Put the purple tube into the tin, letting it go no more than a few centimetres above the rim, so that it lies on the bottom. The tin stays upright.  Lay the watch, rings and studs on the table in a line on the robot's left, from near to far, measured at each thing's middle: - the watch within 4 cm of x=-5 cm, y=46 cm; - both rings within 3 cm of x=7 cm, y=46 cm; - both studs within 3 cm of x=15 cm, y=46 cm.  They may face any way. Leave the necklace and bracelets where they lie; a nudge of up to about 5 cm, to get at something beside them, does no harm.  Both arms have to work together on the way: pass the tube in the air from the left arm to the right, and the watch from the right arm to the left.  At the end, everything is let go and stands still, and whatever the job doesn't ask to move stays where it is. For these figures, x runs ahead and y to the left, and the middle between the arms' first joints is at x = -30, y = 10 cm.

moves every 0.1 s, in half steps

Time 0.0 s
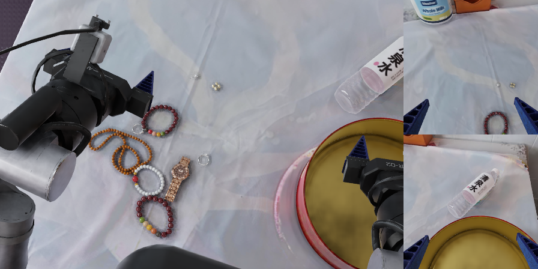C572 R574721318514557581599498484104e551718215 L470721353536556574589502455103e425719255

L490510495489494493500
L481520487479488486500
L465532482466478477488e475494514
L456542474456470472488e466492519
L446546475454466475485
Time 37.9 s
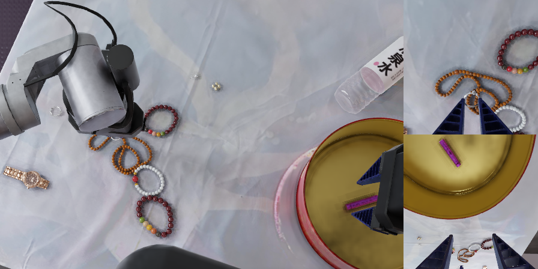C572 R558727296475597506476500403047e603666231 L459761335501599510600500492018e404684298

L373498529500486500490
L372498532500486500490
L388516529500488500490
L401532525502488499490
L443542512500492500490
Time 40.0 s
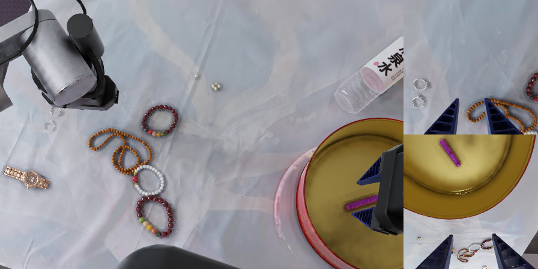C572 R558727296475597506476500403047e603666231 L454761348503599516600499491032e404682298

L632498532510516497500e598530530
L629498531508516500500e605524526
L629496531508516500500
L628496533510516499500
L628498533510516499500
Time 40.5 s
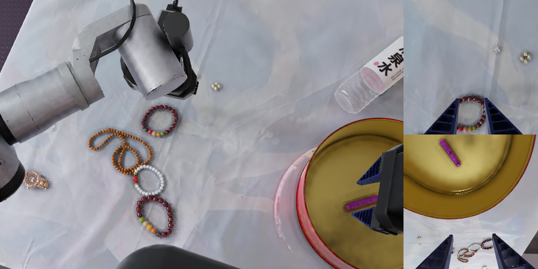C572 R558727296475597506476500403047e603666231 L488761356507597524597499476032e430686304

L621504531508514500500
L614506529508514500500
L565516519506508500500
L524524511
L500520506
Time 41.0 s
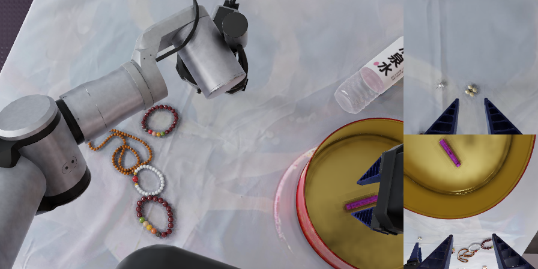C572 R558727296475597506476500403047e603666231 L507765360510596528595499468032e451683304

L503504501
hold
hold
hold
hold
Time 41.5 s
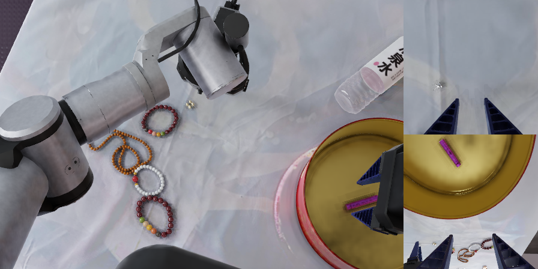C572 R558727296475597506476500403047e603666231 L507765360510596528595499468032e452683304

hold
hold
L489484493494498502500
L478470484490496503500
L454480466481490506500
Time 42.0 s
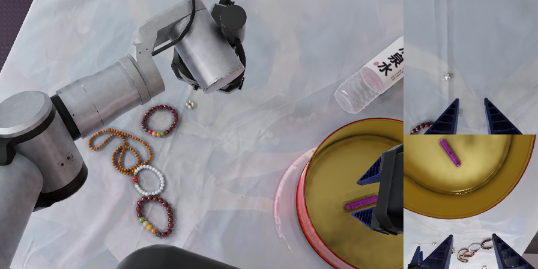C572 R558727296475597506476500403047e603666231 L503761358507597523596500471032e450682305

L433500446469486508500
L448518460477488507500
L478526484490494503500
L495518491
L496508495
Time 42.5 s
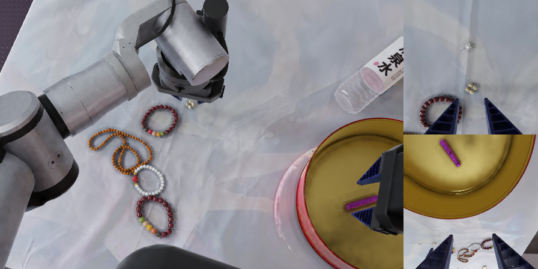C572 R558727296475597506476500403047e603666231 L495764352502599511597500477032e447683305

hold
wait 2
L499514498
L500522500
L497524499
L498518501
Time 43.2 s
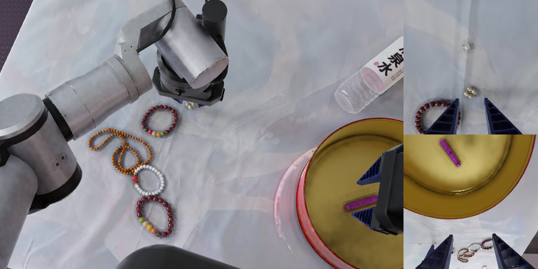C572 R558727296475597506476500403047e603666231 L495768351502599510597500477032e448684304

L498516501
L498514501
L496514501
L498514501
L498512501
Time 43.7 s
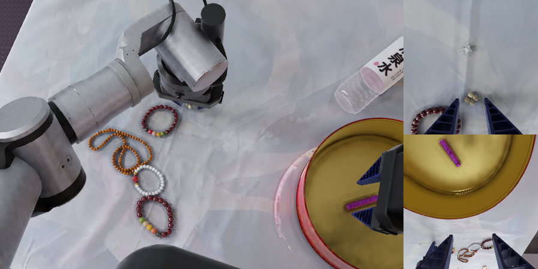C572 R558727296475597506476500403047e603666231 L495771351502599510597500477032e449685304

L498506501500500500468
L498502501500500500468
L500502500500500500481
L501502497500500500486
L501502497500500500486
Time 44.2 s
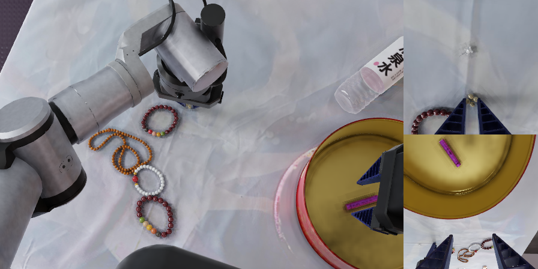C572 R558727296475597506476500403047e603666231 L495771352502599510597500477015e449685304

L499502498500500500486
L500502500
hold
hold
hold
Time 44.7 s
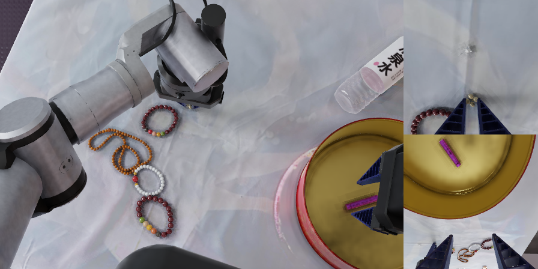C572 R558727296475597506476500403047e603666231 L495771352502599510597500477015e448685304

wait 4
L498484501
L498466501
L468448506500496500490
L440436510501494497490
L401462519502488499490
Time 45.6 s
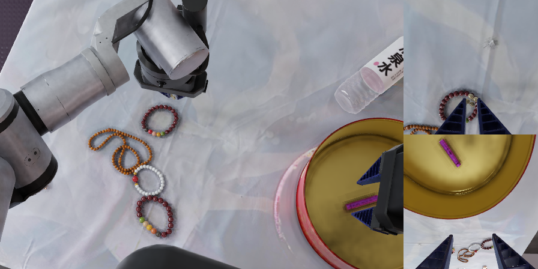C572 R558727296475597506476500403048e603666231 L485761353502599511598500481015e437683306

L384490518500486500490
L369502518498484501490
L370500520499484498490
L372500521499484498490
L372500519500484500490e430500476
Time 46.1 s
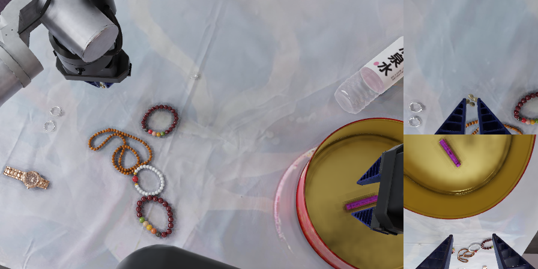C572 R558727296475597506476500403048e603666231 L452761358501599510600500495015e414683303

L386516519502484499490e449508476
L400534515500486500490
L442544508500492500490
L476546503
L496536499
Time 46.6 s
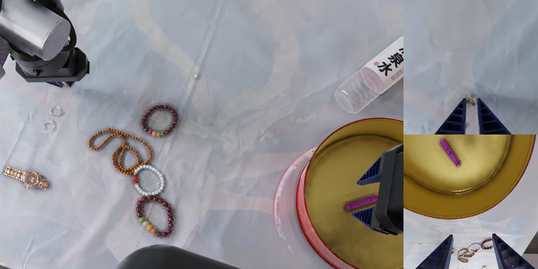C572 R558727296475597506476500403048e603666231 L436769361501599511600499502015e408685300

L495522497
L498510501
L498504501
hold
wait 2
L499498503501500502516
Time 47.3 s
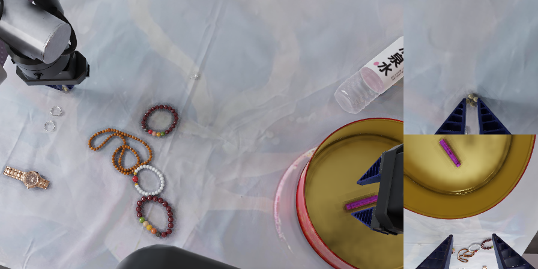C572 R558727296475597506476500403048e603666231 L436771361500599511600500502016e409685299

L500498500500500500516
L502478499500500500512
L504458499
L544446505503508497500
L583446510505518496500
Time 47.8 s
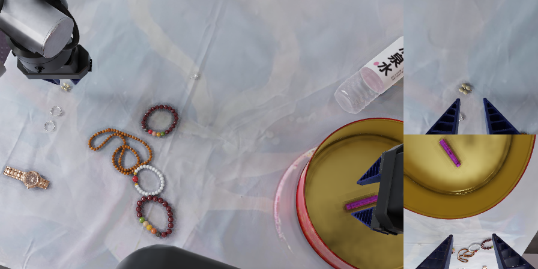C572 R558727296475597506476500403048e603666231 L441763361501599512600499498029e409684300

L615468512509528495500
L623490512511530496500
L628498508510530497500
L629496510511530496500
L628498512511530496500
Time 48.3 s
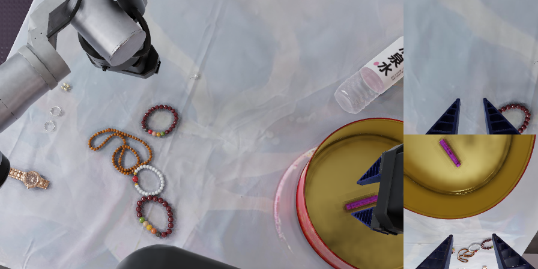C572 R558727296475597506476500403048e603666231 L473761364508598520596498471029e425685305

L625500511512530498500
L617504511512528498500e590504501
L610510509510526499500e592502494
L567518506506512498500
L526522504503504501500
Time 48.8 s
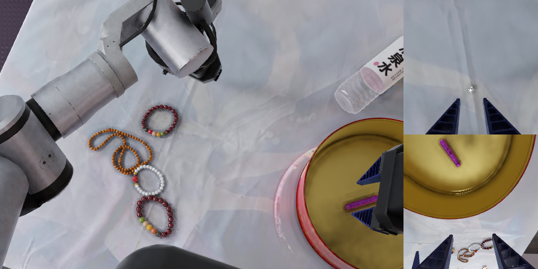C572 R558727296475597506476500403048e603666231 L497763366514596526588500453029e443685305

L501518502
L504504501
hold
hold
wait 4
L500510500
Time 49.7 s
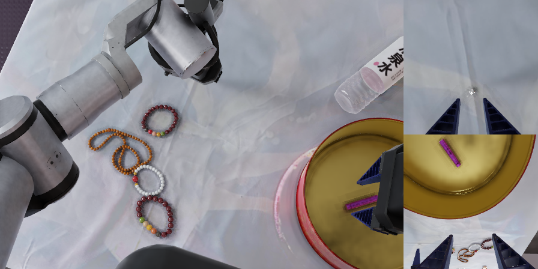C572 R558727296475597506476500403048e603666231 L498765366514596526588500452029e446685304

L500518500
L499522498
L497518499
L497516499
L498516501
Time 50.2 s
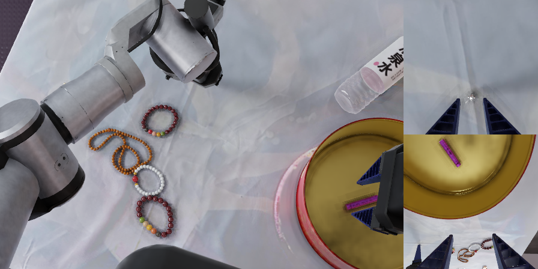C572 R558727296475597506476500403048e603666231 L498769366514596526588500452029e447686303

L497514499
L498512501
L500510500
L499506498499500498470
L498502501499500498470
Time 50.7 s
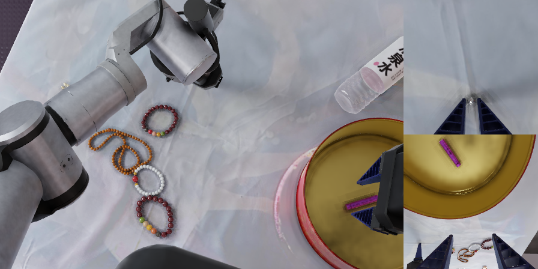C572 R558727296475597506476500403048e603666231 L498771367514596526588500452012e449686303

L497502499500500500484
L497502499500500500493
L499502498500500500493
L497502499500498500493
L497502499
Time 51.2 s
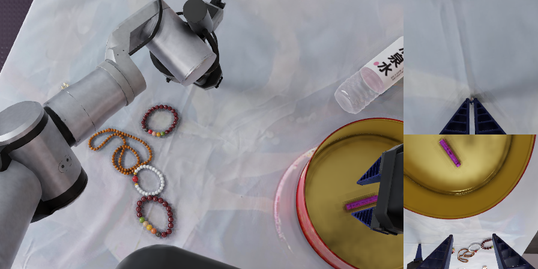C572 R558727296475597506476500403048e603666231 L498771367514595526588500452007e448686303

L496502499
L496502499
L497502499
hold
L497502499
L497502499
L497502499
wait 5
L497484499
L497464499
L472442505500498500493
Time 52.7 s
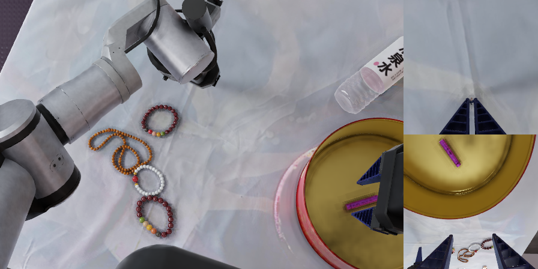C572 R558727296475597506476500403048e603666231 L496767366513596526588501453007e443686303

L442434503499494498493
L403458505501488497493
L387486502501486497493
L372498500500484500493
L375496502499484498493
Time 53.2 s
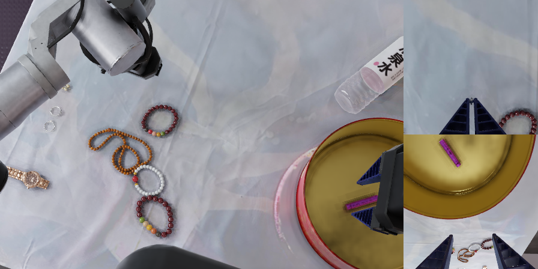C572 R558727296475597506476500403048e603666231 L467761367510596527593500464007e419687302

L375496504501484497493
L373496504502484499493e422504464
L390512503502486499493e443510465
L405530505501488497493
L446540502499494498493
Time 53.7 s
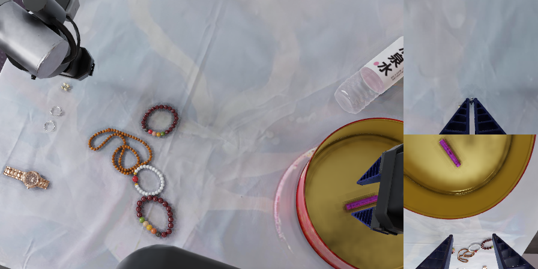C572 R558727296475597506476500403048e603666231 L439765367507596528597500476007e403688295

L478542503
L501532504
L499520503
L501506504
L503500503
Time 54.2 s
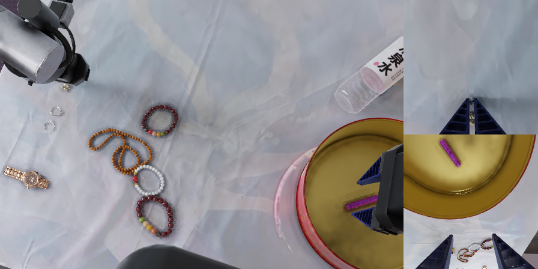C572 R558727296475597506476500403048e603666231 L437771367507596528597500477007e404690294

L503498503
L503498503
L503498503
L503500501
L503500501
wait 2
L502498499502500499523
L502496499502500499523
L500478500500500500517
L496460501
L496430493500500500506
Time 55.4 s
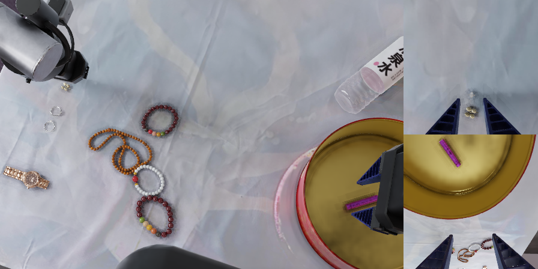C572 R558727296475597506476500403048e603666231 L437766366507596528597500476030e401688293

L495412483498500501506
L484412461494502502517
L477420440490504503514
L471430429489506504523
L473434427490506503517
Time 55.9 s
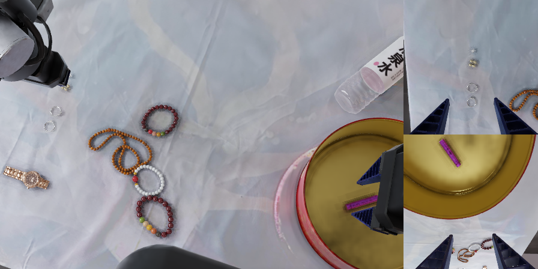C572 R558727296475597506476500403048e603666231 L432746353505598520597500474059e391679291

L477454446492504502515
L485470465494502502507
L493486483
L499494496
hold
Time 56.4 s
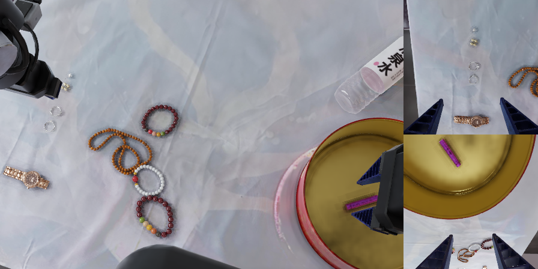C572 R558727296475597506476500403048e603666231 L430741347505598517596500473069e386676289

hold
hold
hold
hold
hold
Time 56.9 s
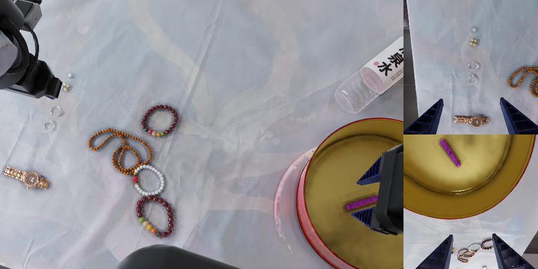C572 R558727296475597506476500403048e603666231 L430741347505599517596500473069e386676289

hold
hold
hold
hold
hold
